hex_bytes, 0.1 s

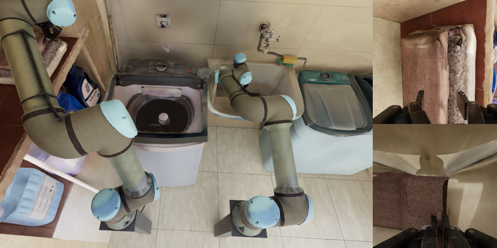R 408 1133 983, 21 98 -1, -98 21 4, 9. L -570 506 707, -60 80 4, 79 60 -6, 50. Camera 1059, 2 85 52, 100 -2 0

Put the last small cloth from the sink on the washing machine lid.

7FB8037D78007F6804FFF8008008008008008006CF
